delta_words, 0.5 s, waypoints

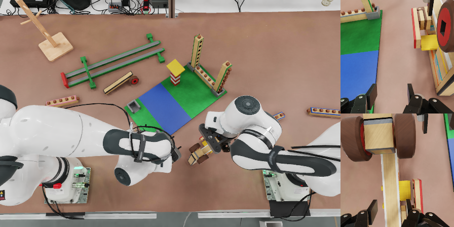R 194 897 201, -9 99 -6, -52 1 85, 52. L 14 938 205, 50 74 45, 57 11 -81, 53. Camera 1036, -1 94 35, 100 1 0

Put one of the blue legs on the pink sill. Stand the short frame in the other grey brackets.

R right 35 up 34 away 31 tipnear 4 cw 14 tipright 1 open 1 L left 46 up 11 away 67 tipleft 5 open 1
